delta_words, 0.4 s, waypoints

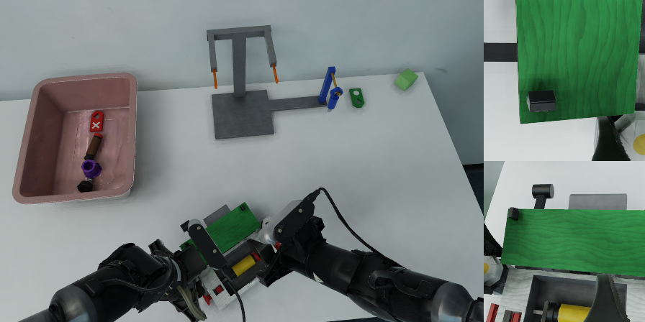R 40 597 152, -60 66 45, 70 16 70, 40. L -94 657 88, 17 98 12, 56 0 -83, 33. Camera 703, 0 89 45, 100 0 0

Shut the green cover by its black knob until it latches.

R up 1 tipaway 0 close 1 L left 3 up 14 tipaway 1 open 7
